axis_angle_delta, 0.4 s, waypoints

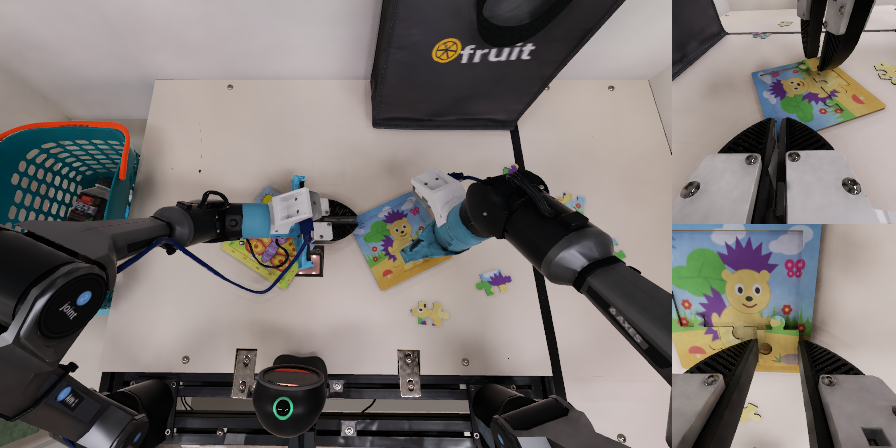R 266 -194 25, 2 5 -100, 45 -89 -3, 37. L 311 -46 20, 12 -91 -39, -99 -12 -2, 4. Camera 143 -26 585, 28 1 -96, 1 -100 -1

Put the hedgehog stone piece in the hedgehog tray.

right position: 0.0 0.1 -0.5; rotation: 0.60 0.40 -0.70 0.6; gripper: 3.3
left position: -0.5 1.2 -2.7; rotation: 0.93 0.33 0.14 5.4; gripper: 0.3
